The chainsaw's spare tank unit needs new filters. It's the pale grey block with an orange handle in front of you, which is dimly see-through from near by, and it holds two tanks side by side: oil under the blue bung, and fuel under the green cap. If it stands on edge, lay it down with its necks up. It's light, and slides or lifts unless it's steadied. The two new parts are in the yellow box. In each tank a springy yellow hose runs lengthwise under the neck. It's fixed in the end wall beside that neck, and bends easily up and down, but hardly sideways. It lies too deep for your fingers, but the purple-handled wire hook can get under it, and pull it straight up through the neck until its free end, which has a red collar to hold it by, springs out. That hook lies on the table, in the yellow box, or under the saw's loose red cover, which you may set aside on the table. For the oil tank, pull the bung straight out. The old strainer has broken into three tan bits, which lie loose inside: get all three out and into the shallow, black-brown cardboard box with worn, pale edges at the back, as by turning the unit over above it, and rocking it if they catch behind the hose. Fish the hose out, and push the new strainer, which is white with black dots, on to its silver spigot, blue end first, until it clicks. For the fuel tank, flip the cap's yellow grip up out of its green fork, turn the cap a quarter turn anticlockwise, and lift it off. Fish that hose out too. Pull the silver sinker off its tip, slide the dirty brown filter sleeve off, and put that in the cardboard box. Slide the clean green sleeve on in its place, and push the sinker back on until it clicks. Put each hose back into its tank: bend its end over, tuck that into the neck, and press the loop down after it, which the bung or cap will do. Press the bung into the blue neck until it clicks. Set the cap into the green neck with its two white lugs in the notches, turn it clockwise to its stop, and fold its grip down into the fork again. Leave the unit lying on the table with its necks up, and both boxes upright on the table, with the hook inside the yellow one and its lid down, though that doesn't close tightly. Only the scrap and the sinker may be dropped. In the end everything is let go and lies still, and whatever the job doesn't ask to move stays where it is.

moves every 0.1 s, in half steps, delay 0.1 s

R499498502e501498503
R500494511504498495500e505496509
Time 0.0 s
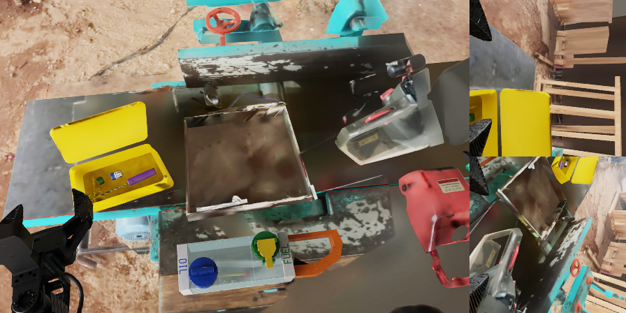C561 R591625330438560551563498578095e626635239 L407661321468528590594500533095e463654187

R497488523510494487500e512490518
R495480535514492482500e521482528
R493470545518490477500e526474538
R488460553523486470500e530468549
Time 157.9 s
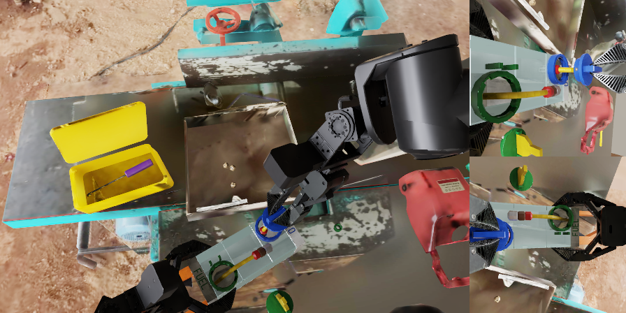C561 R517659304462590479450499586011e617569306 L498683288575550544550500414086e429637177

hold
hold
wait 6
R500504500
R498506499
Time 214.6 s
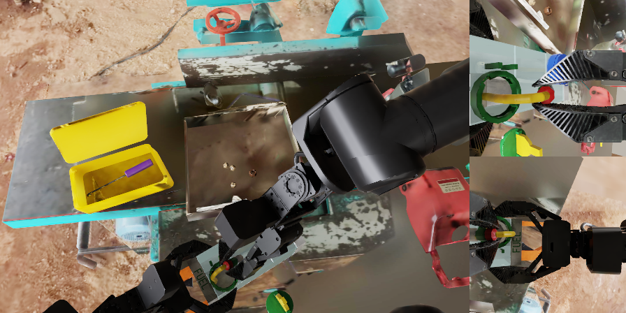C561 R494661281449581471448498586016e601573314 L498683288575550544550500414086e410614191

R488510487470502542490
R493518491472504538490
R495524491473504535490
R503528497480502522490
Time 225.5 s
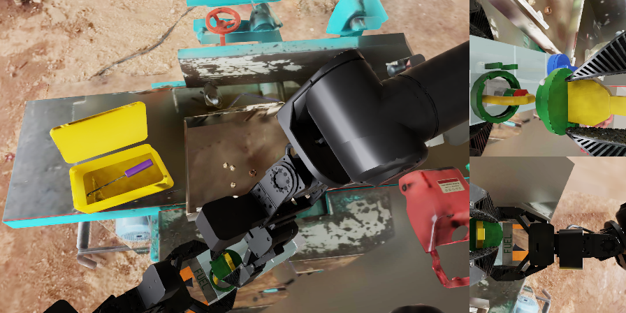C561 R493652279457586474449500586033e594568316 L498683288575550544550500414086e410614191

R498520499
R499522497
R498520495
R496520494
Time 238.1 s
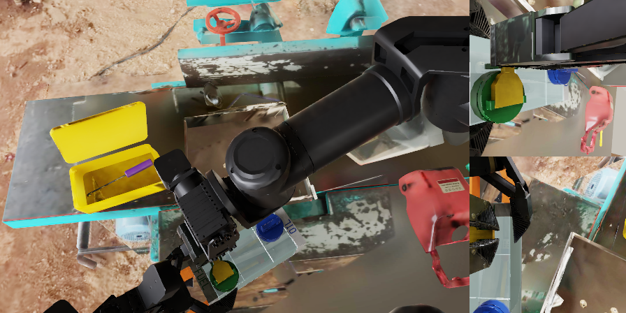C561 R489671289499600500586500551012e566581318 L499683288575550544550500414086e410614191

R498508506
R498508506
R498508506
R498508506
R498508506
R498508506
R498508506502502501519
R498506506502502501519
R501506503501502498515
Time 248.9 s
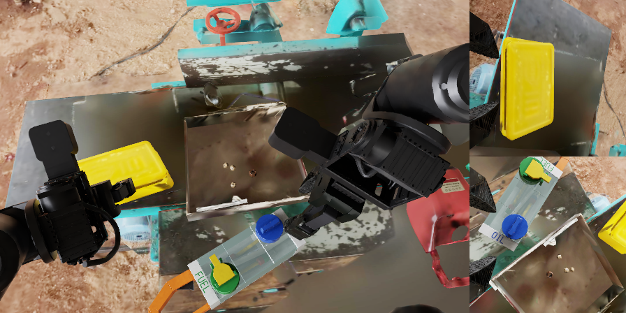C561 R524646304472595514545500589060e618571306 L437656316481584551594500535059e411608213

L496480499
hold
hold
hold
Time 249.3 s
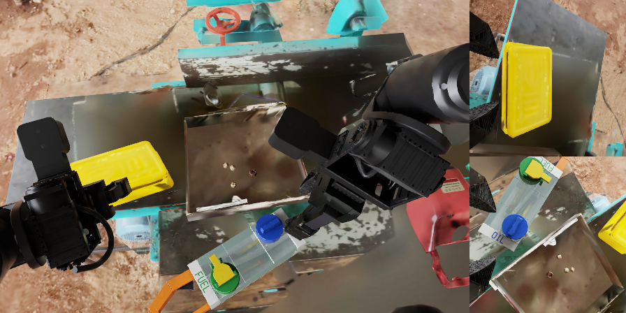C561 R524646304472595514545500589060e618571306 L436653315481583552594500535059e410606211

hold
hold
hold
hold
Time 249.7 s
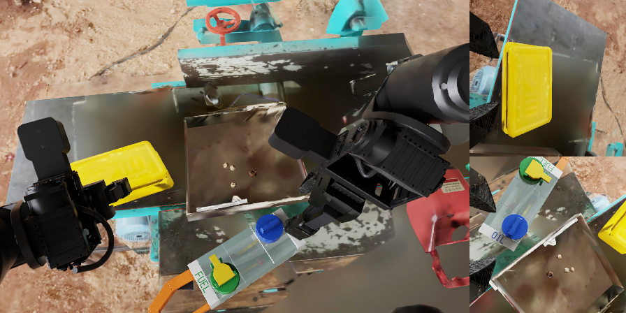C561 R524646304472595514545500589060e618571306 L436652315481583552594500535059e410606211

hold
hold
hold
hold
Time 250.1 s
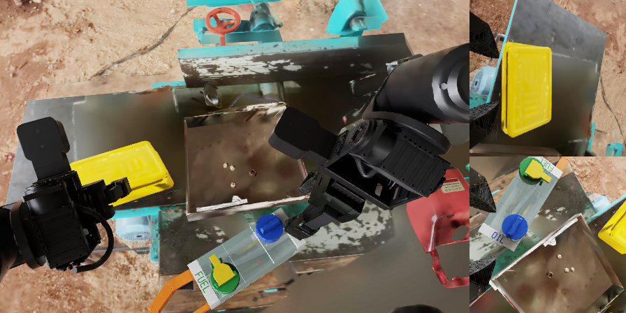C561 R524646304472595514545500589060e618571306 L436652315481583552594500535059e410606211

hold
hold
hold
hold
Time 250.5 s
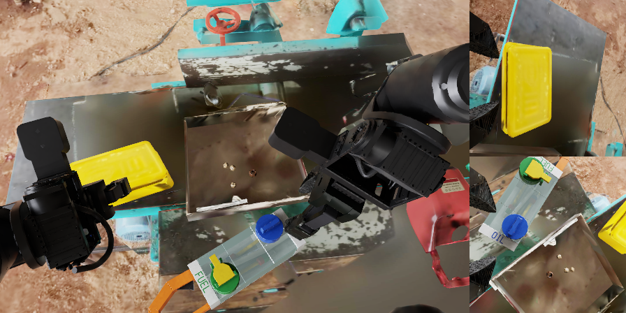C561 R524646304472595514545500589060e618571306 L436652315481583552594500535059e410606211

done
